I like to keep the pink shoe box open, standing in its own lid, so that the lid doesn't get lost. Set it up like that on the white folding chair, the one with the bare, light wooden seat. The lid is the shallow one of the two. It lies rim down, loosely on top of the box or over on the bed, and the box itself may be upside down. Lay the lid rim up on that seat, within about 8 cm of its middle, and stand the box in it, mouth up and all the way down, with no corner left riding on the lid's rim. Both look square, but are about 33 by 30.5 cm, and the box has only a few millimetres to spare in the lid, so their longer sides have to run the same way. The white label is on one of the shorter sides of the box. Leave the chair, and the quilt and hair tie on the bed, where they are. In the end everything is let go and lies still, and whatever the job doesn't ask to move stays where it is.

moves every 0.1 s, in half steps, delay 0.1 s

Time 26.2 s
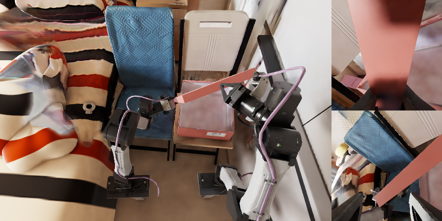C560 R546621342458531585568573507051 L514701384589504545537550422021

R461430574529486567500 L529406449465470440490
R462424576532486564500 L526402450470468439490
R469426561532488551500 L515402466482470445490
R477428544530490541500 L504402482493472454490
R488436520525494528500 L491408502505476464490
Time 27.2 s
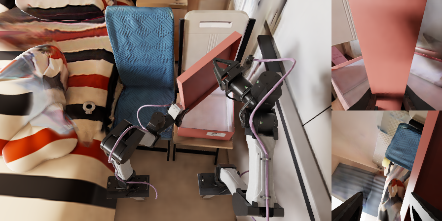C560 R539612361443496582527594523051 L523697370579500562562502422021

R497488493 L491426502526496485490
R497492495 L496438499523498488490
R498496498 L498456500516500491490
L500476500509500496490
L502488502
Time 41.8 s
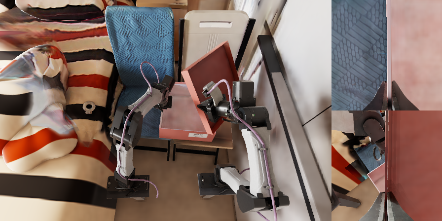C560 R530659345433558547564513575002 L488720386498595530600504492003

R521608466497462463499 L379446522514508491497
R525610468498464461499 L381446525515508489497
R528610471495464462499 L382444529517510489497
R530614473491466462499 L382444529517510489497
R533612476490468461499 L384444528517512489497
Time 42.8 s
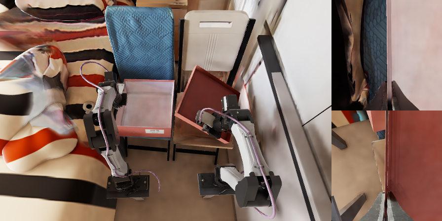C560 R541702338454587520534496594002 L430715389497595530600505497003

R530606494490474459499 L489468524511512488497
R527604495488474459499 L510470520509512487497
R523602498488476459499 L520468520511510488497
R523602498488480459499 L520464522513508488497
R519594498489482463499 L518464524513506488497
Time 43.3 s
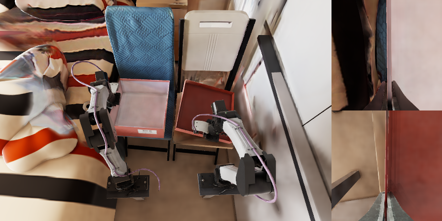C560 R545723338475596509517496598002 L424715389498596529600504493003

R518588500491486465499 L518464524513504488497
R515572499493490474499 L516468522512504490497
R511562496494492480499 L513480515508502491497
R510542492494496489499 L507492506503500495497
R506530489493498493499 L504494503
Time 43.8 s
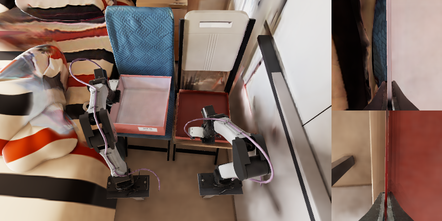C560 R547739340490599505508495600002 L426711392503594534600500491003

R505518485493498494499
R506512481491498496499
R505510475487500495499
R506510473487500495499
R506510471485500495499
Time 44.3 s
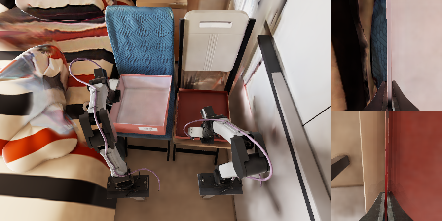C560 R547740342491599509507492599002 L426711392504594534600499491003

R506510471485500495499
R506508471484500497499
R505504476488500498499
R503502484492500498499
R502502490
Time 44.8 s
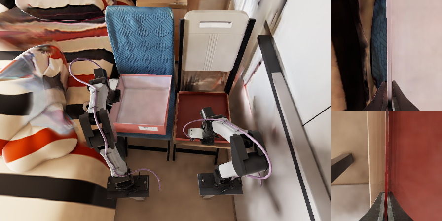C560 R547741340492600505507496600002 L426711392504594534600499492003

R504502491
R504500493
R503500495
R503500496
hold
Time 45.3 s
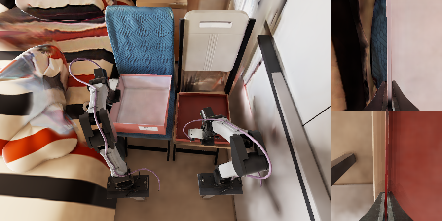C560 R547742339492600503507498600002 L426711392504594534600499492003

hold
hold
R500500500500500500540
R500500500500500500540
R500500502502500500540
R497498505504502501540
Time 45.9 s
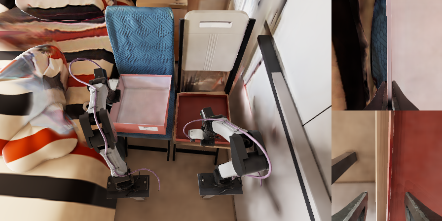C560 R548742338494600501506499600043 L426711392504594534600499492003

R497498505504502501540
R497498505504502503523
R497498505504502503507
R497498505
R497498505
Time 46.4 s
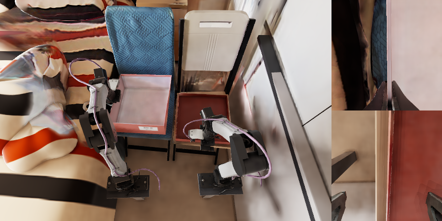C560 R548742338494600502506499600088 L426711392504594534600499492003

R497498504
hold
R498480502500504502500
R498464500500506502500
R499424506502520502500
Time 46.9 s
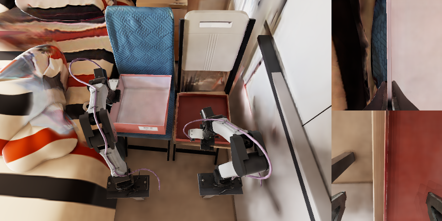C560 R548741339493600503507497600088 L426711392504594534600499492003

R499392516503534505500
R503376527506554509500
R509376528505570513500
R513384527503582517500
R512386531502588519500
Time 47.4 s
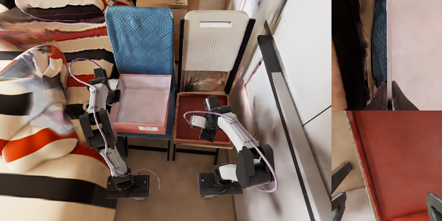C560 R547719347490598516532488594088 L426711392504594534600499492003

R509386536504590519500
R510386541506592522500
R512386543508594522500
R515388546508596520500
R517392548506598520500
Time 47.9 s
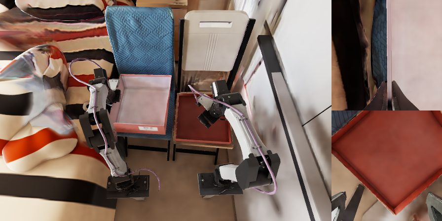C560 R548694356488594531576489564088 L426711392504594534600499492003

R519394549507598518500
R519400549509596518500
R519404547509592516500
R517426536506576511500
R517448526502560509500
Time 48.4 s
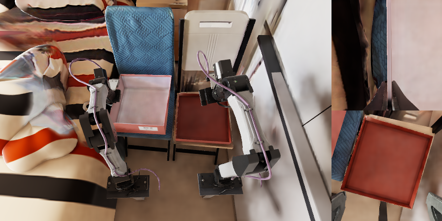C560 R549671367495590544599498515088 L426711392504594534600499492003

R516478511498540502500
R513496505496526499500
R509502506498514498500
R507502507501508496500
R504500511501506496500
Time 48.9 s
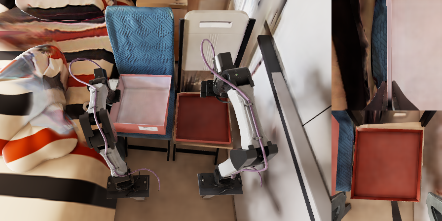C560 R551667368500590544600502495088 L426711392504594534600499492003

R504500511501506496500
R504500511
R502498509
R501496506
R501494504
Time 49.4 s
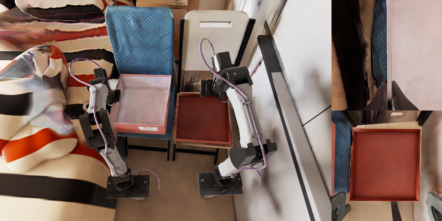C560 R551667369503590543600500493088 L426711392504594534600499492003

hold
hold
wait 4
L517496497
L533494497502502500497
L560488494504500503497
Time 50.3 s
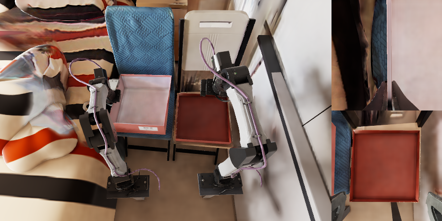C560 R551667370503590544600500492088 L427711392503594534600499491003

L582484490
L588486487502498502497
L584490486
L579496483500492502497
L578498479499490504497
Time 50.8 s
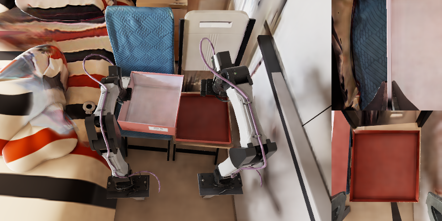C560 R551667370503590544600500492088 L443706392503593537599502487003

L557502481499490504497
L558502483499490504497
L560502486499490504497
L570502486501490504497
L558502487501492504497
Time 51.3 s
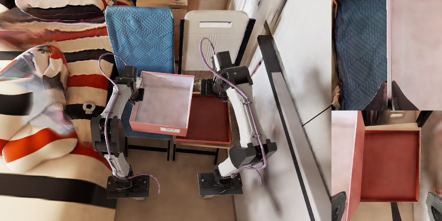C560 R551667370503590544600500492088 L458705390501593538599504487003

L559498490504492503497
L561496492503490505497
L571494494505488505497
L557494499505490505497
L563496503505490503497
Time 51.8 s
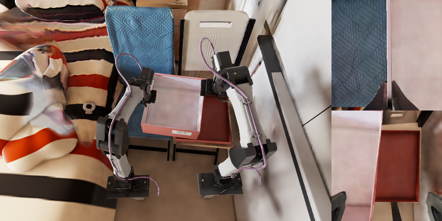C560 R551667370503590544600500492088 L474704387500593538599506486003

L562502504505490505497
L572506506505488507497
L558510508503490507497
L562510504503490505497
L562508504503490505497
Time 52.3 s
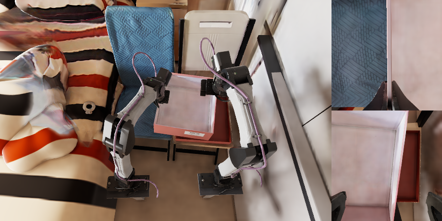C560 R551667370503590544600500493088 L489701385499592540599507485003

L572506506505490507497
L559508510505490507497
L558510506505490507497
L546512505505490507497
L543510509505490507497
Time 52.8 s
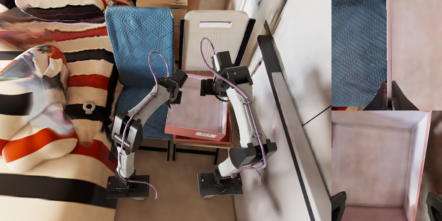C560 R551667370503590544600500493088 L503701384498591540599508485003

L537508510505490507497
L533510511505490507497
L522510511505492507497
L516512509505492507497
L514512511505492507497
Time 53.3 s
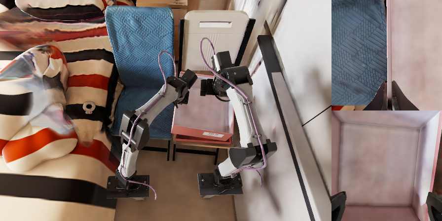C560 R551667370503590544600500493088 L511700383497591541599509486003

L514512513507492507497
L518512514507494506497
L516512513507494506497
L516512513505494505497
L509512514505494505497
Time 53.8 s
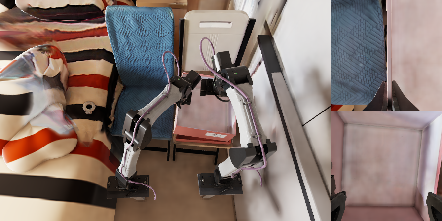C560 R551667370503590544600500493088 L514700382496591541599510487003

L505514515505494505497
L499514514507494506497
L499514514507494506497
L501514515507494506497
L501514515507494506497
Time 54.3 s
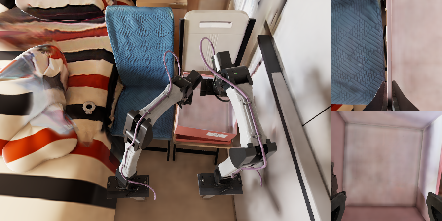C560 R551667370503590544600500493088 L515700382496591541599510487003

L501514515505496505497
L502512513504496503497
L502506509
L501498506
L502496502
